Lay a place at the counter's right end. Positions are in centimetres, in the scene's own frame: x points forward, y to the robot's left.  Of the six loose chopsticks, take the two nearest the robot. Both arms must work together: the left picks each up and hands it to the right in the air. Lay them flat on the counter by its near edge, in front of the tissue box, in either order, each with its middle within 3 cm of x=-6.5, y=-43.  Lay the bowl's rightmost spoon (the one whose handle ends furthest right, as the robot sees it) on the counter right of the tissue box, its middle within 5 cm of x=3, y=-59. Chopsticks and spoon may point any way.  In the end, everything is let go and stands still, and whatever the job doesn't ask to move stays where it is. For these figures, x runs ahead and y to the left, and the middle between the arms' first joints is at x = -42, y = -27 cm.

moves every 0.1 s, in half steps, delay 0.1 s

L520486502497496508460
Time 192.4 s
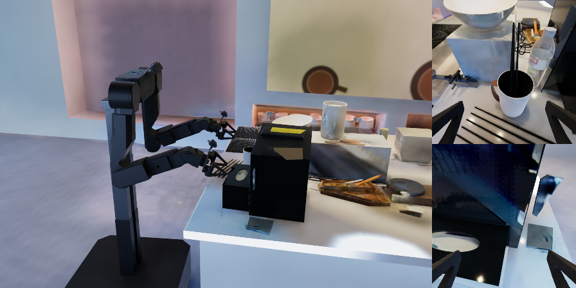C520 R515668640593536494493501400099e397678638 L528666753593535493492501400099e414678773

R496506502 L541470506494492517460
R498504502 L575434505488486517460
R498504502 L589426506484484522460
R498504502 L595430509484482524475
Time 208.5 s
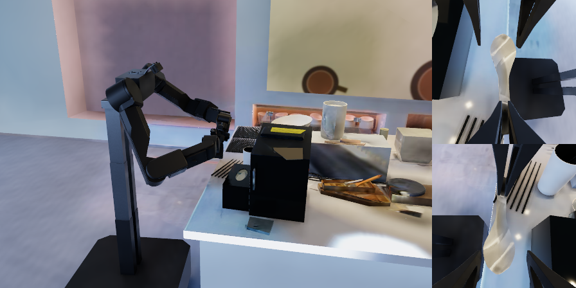C520 R500674689508571570600498490052e442653605 L501673708476578442403480513007e476635802

R496518518
R493514515
R493508511
R495506509
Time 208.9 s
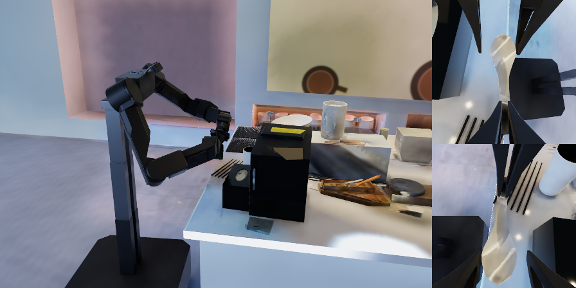C520 R500676690508571570600499490052e442655607 L501673708476578442403480513007e476635802

R495506509
R495506509
R495506509
R495504507
R498502504
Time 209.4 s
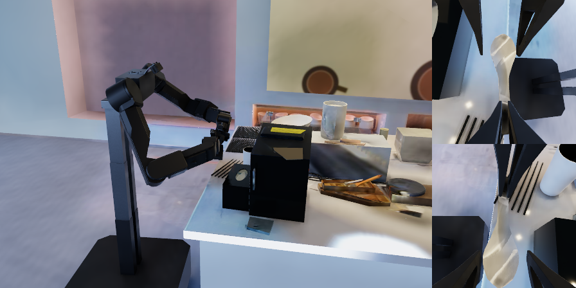C520 R500676691507571570600499491052e442655607 L501673708476578442403480513007e476635802

hold
R500500502500500500495
R500500500500500500495
R500500500500500500490
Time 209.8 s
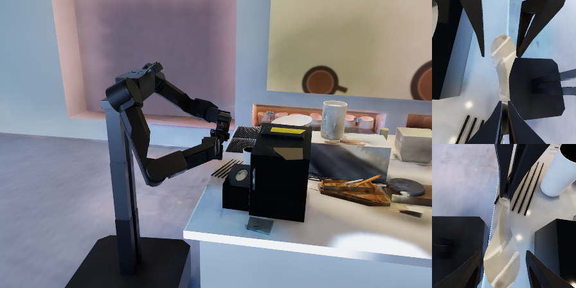C520 R500676691507571570600499491049e442655607 L501673708476578442403480513007e476635802

R500500500500500500490
R500500500500500500490
R500500500500500500490
R500500500500500500490
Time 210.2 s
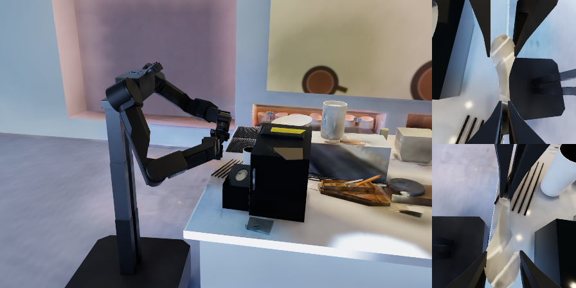C520 R500676691507571570600499491031e442655607 L501673708476578442403480513007e476635802

R500500500500500500490
R500500500500500500490
R500500500500500500490
R500500500500502500491
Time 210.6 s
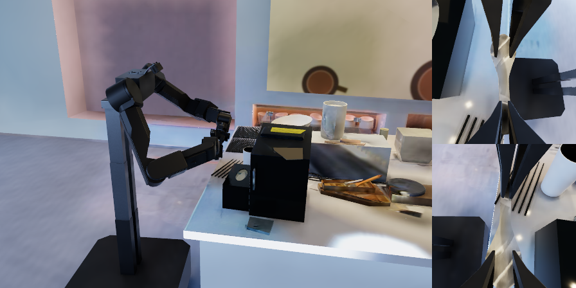C520 R499676691507571570600499491019e442655607 L501673708476578442403480513007e476635802

R500500500500502500495
R500500500500500500495
R500498500500500500495
R500498500500500500505
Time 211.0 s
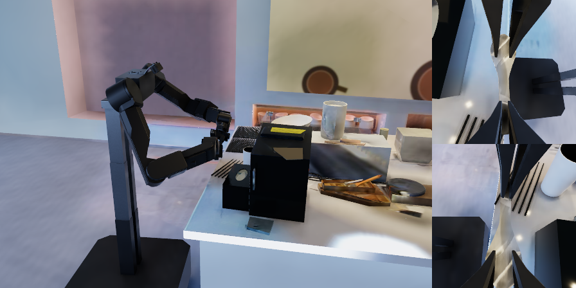C520 R499677691507571570600499491018e442655607 L501673708476578443403480513007e476635802

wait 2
L500500498500502502517
L500500498500502502517
L502502500500500500511
L502506500
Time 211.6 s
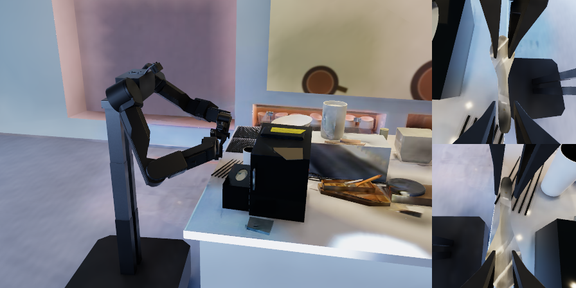C520 R499677691507571570600499491018e442655607 L501672708476578442403480514022e477634802

L500504500
L498504500
L498502500
L498502498
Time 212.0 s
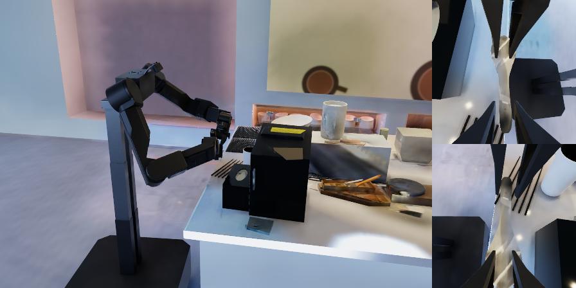C520 R499677691507571570600499491018e441655607 L502673708476578442403480514022e477634802

L498502498
hold
R497500472500502500500 L501488512502502500500
R491500445500506500500 L504472526502506496500
R488504419498508500500 L510472541501508494500
R488508401496510500500 L515480557503506492500
R491504406498510500500 L513490557505506491500
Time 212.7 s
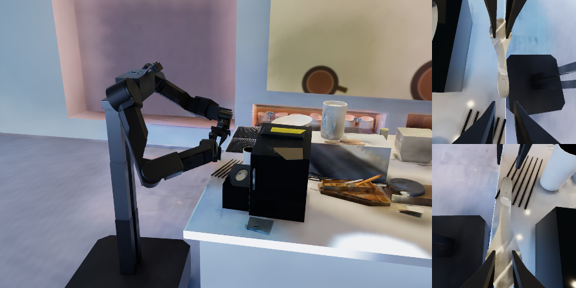C520 R498677681509571570599500487018e437654602 L502670714475580445403482519022e477630805

R492500438 L510492537504504496500e500470524
R494504438498506500500 L513502535502502496500e500474520
R493504430500506500500 L514516545503504494500
R493512404496510500500 L516530559506502495500
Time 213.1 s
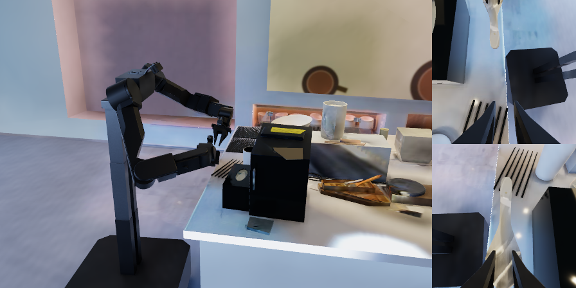C520 R496677673511570571599499486018e431651596 L503670720475581447404485524022e477627808

R497512424494508503500 L512520541
R499512430494508503500 L512522539504500498500
R499510426498508500500 L508526543504504496500
R497516402496512500500 L513530551502502496500
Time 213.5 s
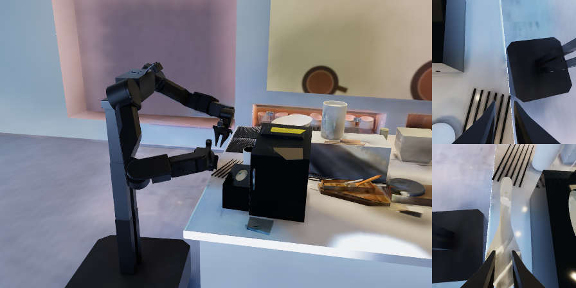C520 R495678662513569571599499483018e426648591 L504675727475583450405488528022e475626810

R498518420492510503500 L514518541
R497514428494508503500 L512516539502496500500
R497510424496508500500 L512520543502502496500
R498516400492512503500 L515528555504502496500
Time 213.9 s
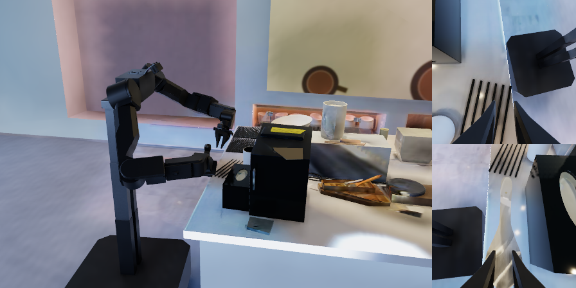C520 R495680650516569570598499479018e421645587 L506679734475584452406490531022e473627811

R497514422494510503500 L512518539
R499512426496510502500 L512516539500498498500
R495512422496508502500e481470474 L512520545499502494500
R496516400494512503500e479462468 L513528549502500496500e483512510
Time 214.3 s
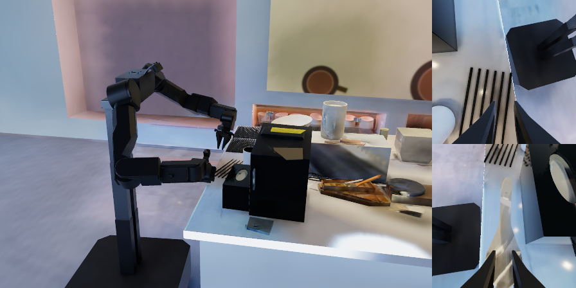C520 R494682637519569570597499474018e417643584 L508684743476586456407492535022e471629812

R494510420492508503500 L509516529e493498509
R501514430494512503500 L511508529500500498500
R501520430498512500500 L512518545502504496500
R504526413498518502500e487480485 L517524547500500496500
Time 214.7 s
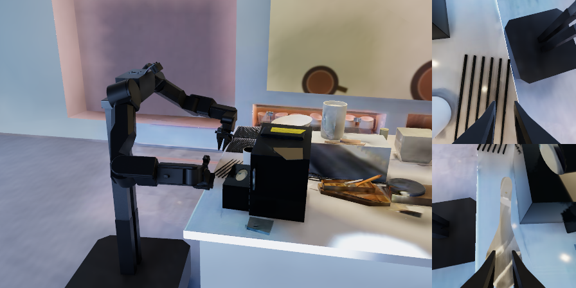C520 R494685626521571567596499471018e415639581 L509689749476588458408493538022e469631813

R502516442500514502500e494470478 L504510524
R505532449492516505500 L507506531500502496500
R521548448492524503500 L511520549501506492500e500470520
R522552458496526504500 L506510544499508494500
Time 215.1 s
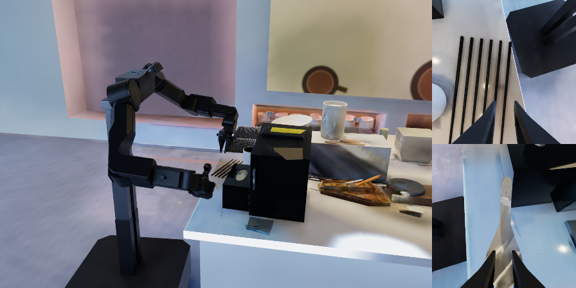C520 R496690615528572563592499460018e414638580 L511695756477588458408495539022e469630814

R528556479500528504500e505516512 L511514551507512491500
R529564493500530504500e508524517 L512520545503510492500
R518562494499522506500 L504522542504508496500
R516562500500520504500 L507532548506504497500e515464505
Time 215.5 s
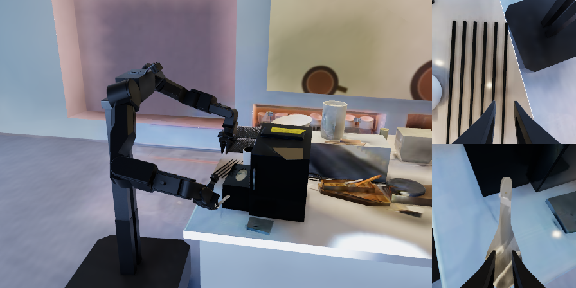C520 R504700610540573555582498443018e415641582 L512700765479589460411499545022e471622817

R518562496500520502500 L512536543504502498500e518472496
R512556497500516504500 L513534549506500497500
R504538498500510504500 L507522535
R500524496 L506520524
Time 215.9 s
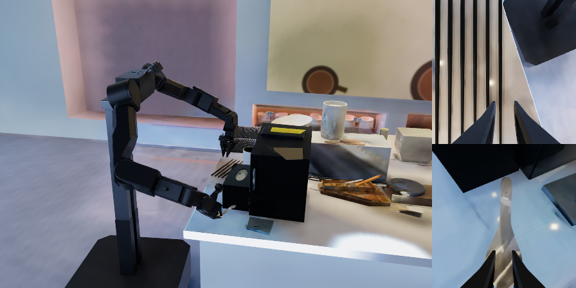C520 R507710610546574550574499433018e417646586 L514706771479590462412500547022e473619816

R500520496 L508522517
R498522498 L506524518
R498518502 L505520506
R502512502500502502500 L504516502
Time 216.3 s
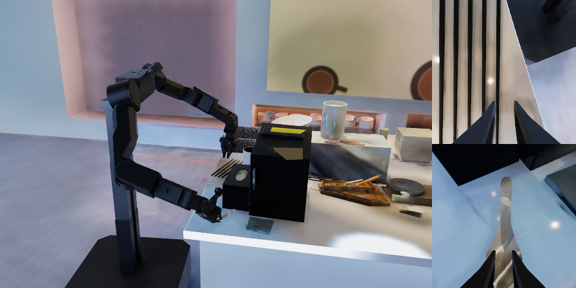C520 R506714610546574549574500432018e418647587 L516711774480590462411500546022e474620815

R504510500 L504516504
R506508501 L505516506
R504510500 L503516506
R504508500 L500514504
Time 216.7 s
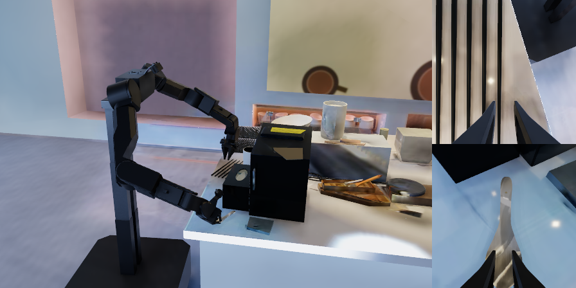C520 R507716609546574549573500432018e418648588 L517713775480590462411500546022e475620814

R502506500 L500508502
R504502500 L498506500
L498504498
L498504498
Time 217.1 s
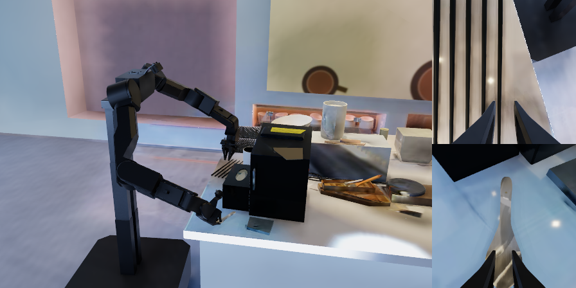C520 R507716609546574549573500432018e419648588 L517714775481591462411500546022e476621813

L498502498
L498502498
L498502498
hold
L496502500
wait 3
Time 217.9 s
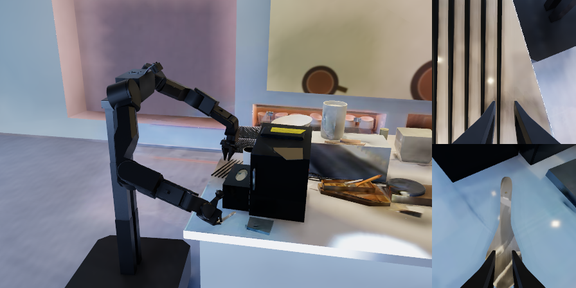C520 R507716609546574549573500432018e419648588 L516714775480590462411500546022e476621813

hold
L500502500
L502506500
L500510500
L500514500
L500516500
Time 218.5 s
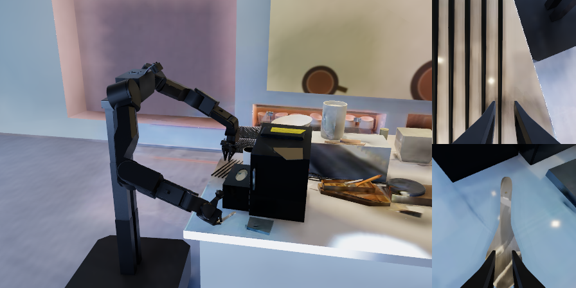C520 R507716609546574549573500432018e419648588 L517715775481590462412501547022e476621812

L500516500
L500516502
L500516502
L500512504
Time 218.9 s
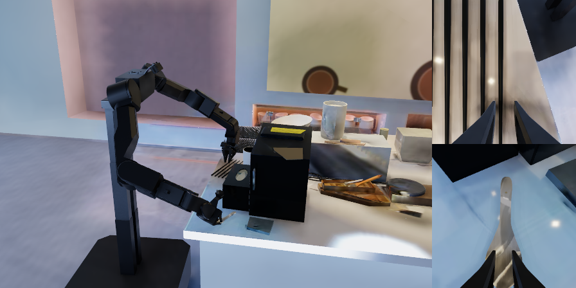C520 R507716609546574549573500432018e419648588 L517718775480590462412501547022e476623811

L500506502
L500500500
hold
L502498498
L502496498
L502494498
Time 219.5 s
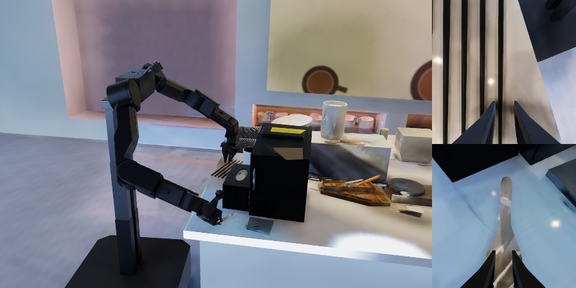C520 R507716609546574549573500432018e419648588 L517718775480590462411500546022e477623811

L502492498
L504492500
L504492500
L504492498
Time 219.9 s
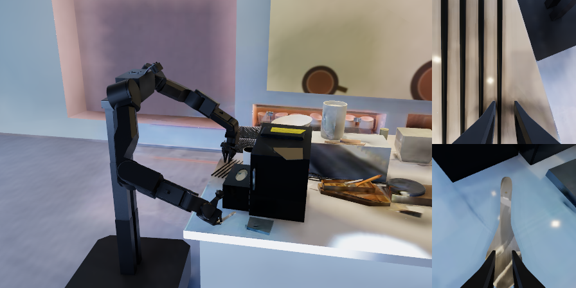C520 R507716609546574549573500432018e419648588 L517718775480591463412500547022e477623811

R500500500500500500527 L504492498498500498495
R500500500500500500527 L504492498498500498495
R500500500500500500518 L504492498498500498492
L504494500498500500493
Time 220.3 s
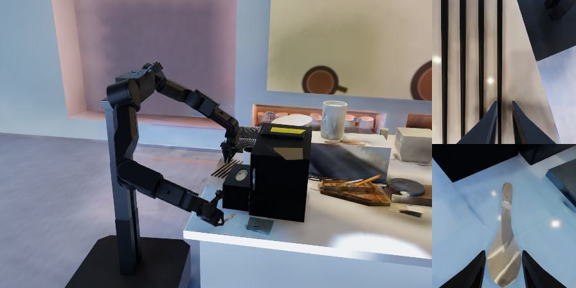C520 R507716609546574549573500432043e419648588 L517718775480591463412500547015e477623811

L504494502498498500494
L504498504500498498495
L504498504500500498495
L500498502500500500495
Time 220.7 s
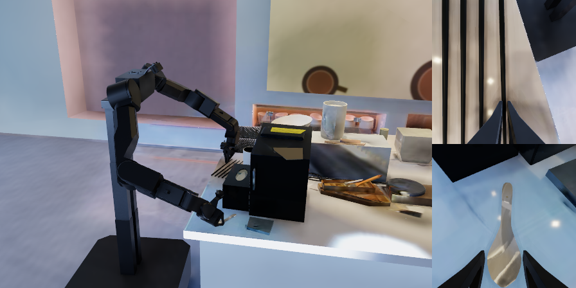C520 R507716609546574549573500432043e419648588 L517718775480590462412500547005e477623811

hold
hold
hold
L502500498500500500506
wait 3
R493478493
R485454487
R477430494500496496500 L502492500
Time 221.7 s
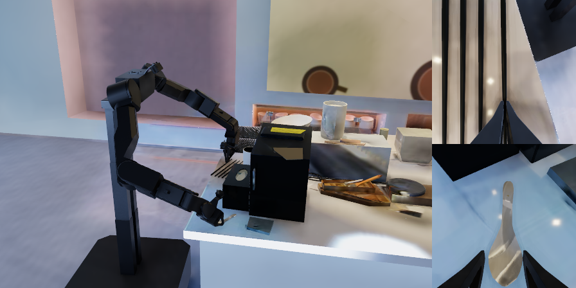C520 R507715610545574549573501432043e418647588 L517717775480590462411500547003e476622811

R461426490494494497500 L502486500
R463434489494494497500 L502484498
R456436520494486497500 L495448490498496498500
R448436545494482499500 L487414489498492500500
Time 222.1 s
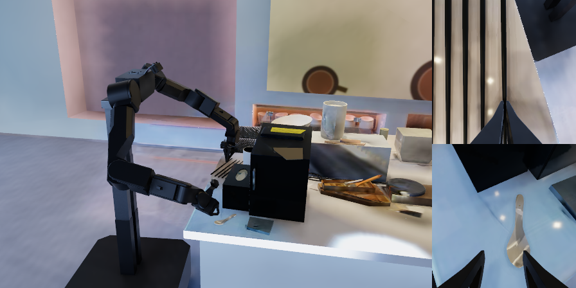C520 R500703613542575551576501435043e409645585 L516714775479591464411498545003e475621813

R447442555494480499500 L487414469496494496500
R457448552494480499500 L487436447495494494500
R466454543496484498500 L479456432492496499500
R470462547496484498500 L465482429494498503500
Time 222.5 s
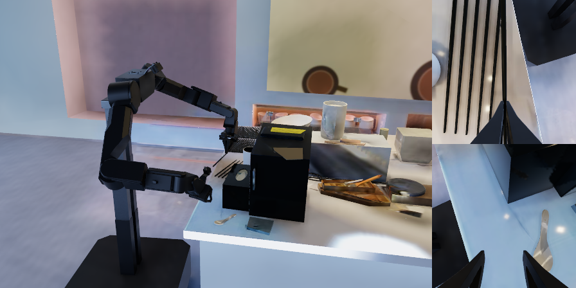C520 R493695624537576554582500443043e404644583 L515700769484591462408500539003e471619819

R471474555494482501500 L473494424496496500500e493526493
R474474561496482500500 L474498414494496501500e503520488
R486478566496484500500 L469502429502500500500
R493482571498484500500 L471500426498496500500
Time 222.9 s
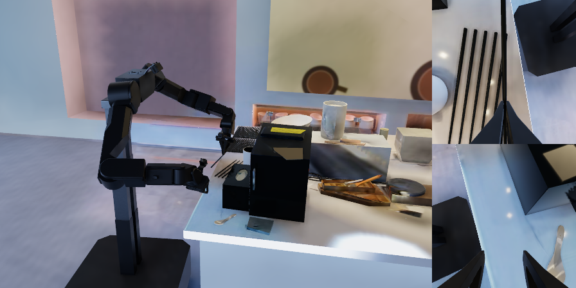C520 R488691634530579553588499452043e405643583 L512697756487590459406501533003e469624818

R502480580502484500500 L462504421498498502500
R502482584502484500500 L462504421498500504500
R502486580500484500500 L462502419498500504500
R504486580502484498500 L462502421498498502500
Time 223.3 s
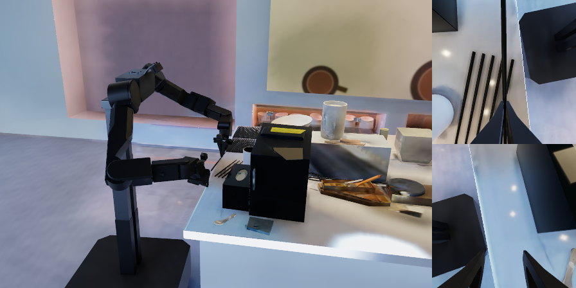C520 R489690648523581554592499461043e412647587 L509695740490590458404502527003e470628814

R504486580502484498500 L458504422496500502500
R503486578500484500500 L454504422496500504500
R503486572500484500500 L459504426498498504500
R501488550502490500500 L465502447
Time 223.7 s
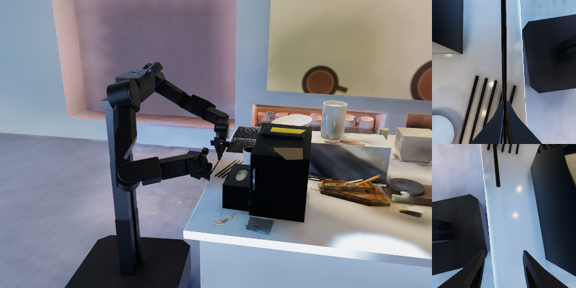C520 R490689662518582555596499471043e419651592 L505694726493590458403503522003e472632810

R498490540502492500500 L468504457496502504500
R497492534500492500500 L472506462
R500488540502492500500 L470506459
R499490534502494500500 L468504461498502504500
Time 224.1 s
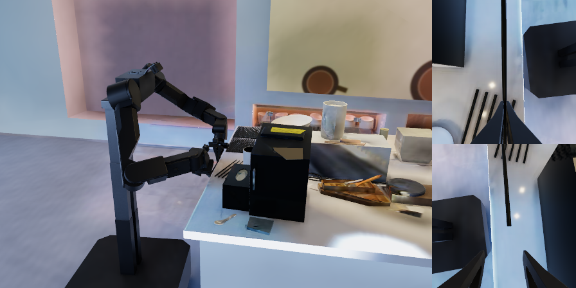C520 R491688669515582555597499475043e424653595 L503693720493590457402503522003e473634806

R498492526 L473506470
R498492522502496500500 L474508476
R498492520502494500500 L476508476
R498492520 L476506476498500504500
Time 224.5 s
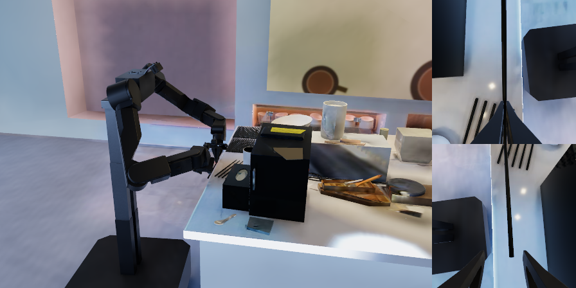C520 R491688672514582555597499477043e426655597 L502693716494590457402503521003e474635804

R498494520500496500500 L476506476
R498494518 L474506478
R497494512 L476506484
R497494506 L479508490
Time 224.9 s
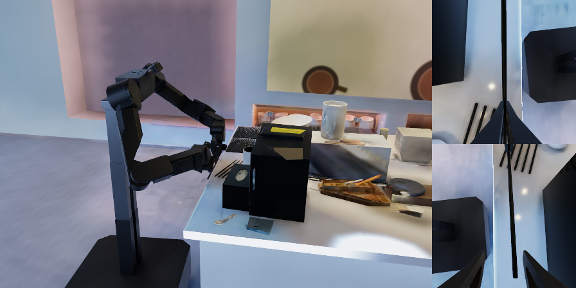C520 R491687675513582555598499478043e428655599 L501692713494590457402503519003e474637803

R496496504 L481510494
R496496504 L482510496
R496496504 L482510496
R496496504 L482510496
R496496504 L485506495
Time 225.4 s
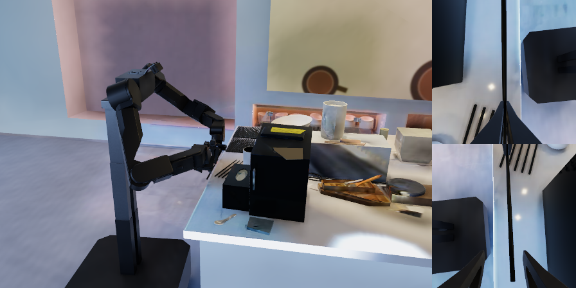C520 R491687675513582555598499479043e428655599 L500694713493590457402502520003e474637802

R498496502 L491500495
L496500496
hold
hold
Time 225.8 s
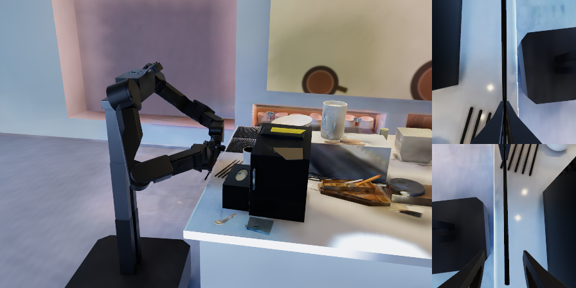C520 R491687675513582555598499479043e428655599 L499694712492590456402501521003e474637802

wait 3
R501508506500498500495
R503516512500498500495
R508524519500500502492
R509528515500502502492
R509526511498502500492
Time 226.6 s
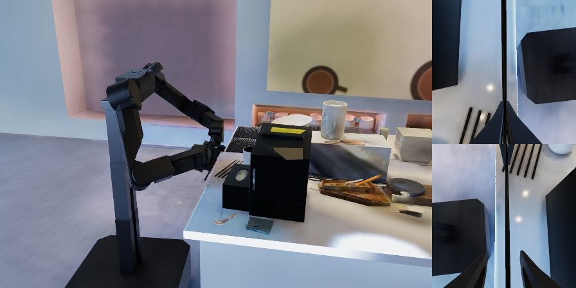C520 R491689679512581557598499480032e429657601 L499694712492590456402501521003e474638802

R504520502
R502518504
R504520504
R503522506
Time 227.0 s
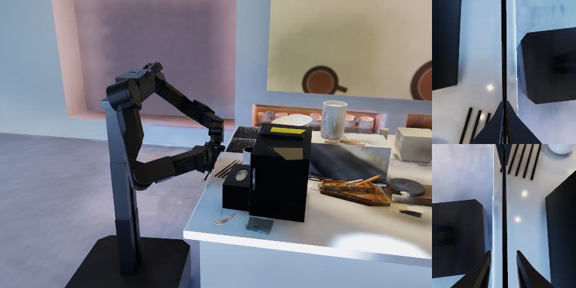C520 R492691681513582556598499480029e430658603 L499694712492590456402501521003e474638802

R503522506
R503522506
R502520504
R500516500
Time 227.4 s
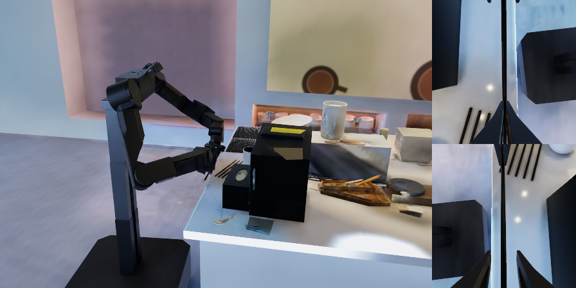C520 R493693682513582556598499479029e430659605 L499694712492590456402501521003e474638802

R500512496
R499512494
R499512494
R499512494
R500508496
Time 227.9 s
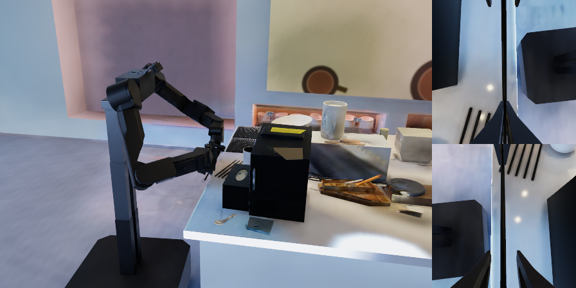C520 R493693682513582556598499479029e430659605 L499694712492590456402501521003e474638802

R500504498
hold
R500502500500500500495
R500500500500500500495
R500500500500500502492
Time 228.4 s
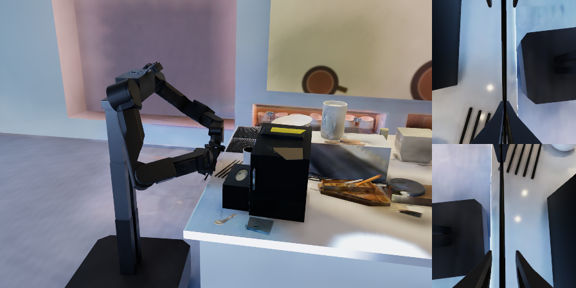C520 R493694682513582556598499479025e430659605 L499694712492590456402501521003e474638802

R500500500500500500492
R500500500500500500492
R500498502500500500493
R500498502502500500494
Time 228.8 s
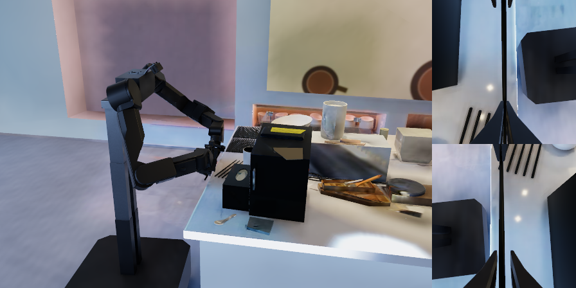C520 R493694682513582556598499479013e430659605 L499694712492590456402501521003e474638802

R500498502502500500495
R500500500500500500495
R500500500500500500495
hold
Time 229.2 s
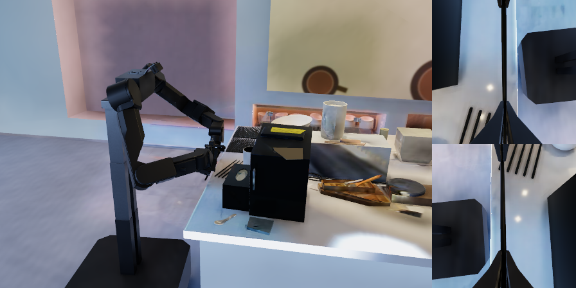C520 R493694682513582556598499479004e430659605 L499694712492590456402501520003e474638802

hold
hold
R500500500500500500506
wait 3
L500498500500500500521
L500500500500500500521
L502500500500500500513
hold
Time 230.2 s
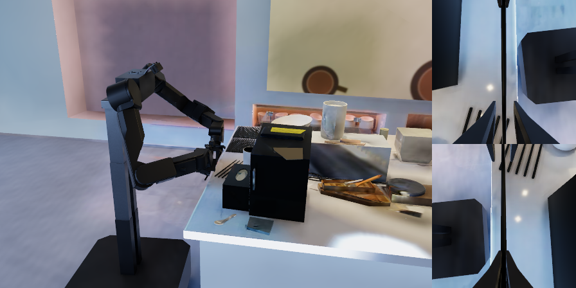C520 R493694682513582556598499480005e430659605 L499694712492590456402501520021e474637802

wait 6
R496502478 L504480520500504500500
R492502455 L508460539500506500500
R487510431 L529468568502506496500
R489514409494504501500 L538484583504508496500
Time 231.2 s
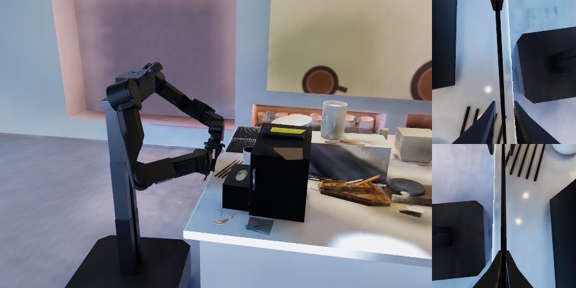C520 R492694681512581558598499481005e429659604 L498690715488589456403499525022e474635804

R489514409494504501500 L540498583504506498500
R494520414 L548508582504502498500
R498524416494502503500 L550514586506500497500
R502528413494504503500 L550516584504498498500
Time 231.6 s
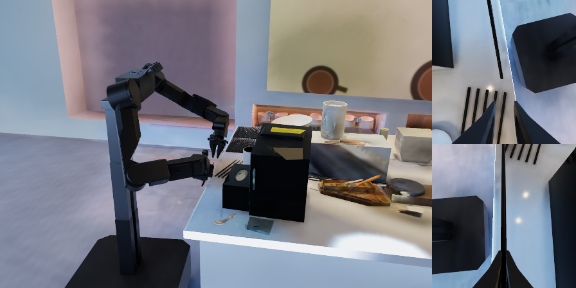C520 R490696669512580559598499482005e424655597 L501691729484589458406499535022e473630810

R502520434494504501500 L540506556
R502524434492504503500 L538506559502496498500
R504528433494502501500 L535510567502504498500
R508534417494506501500 L546516578502500500500
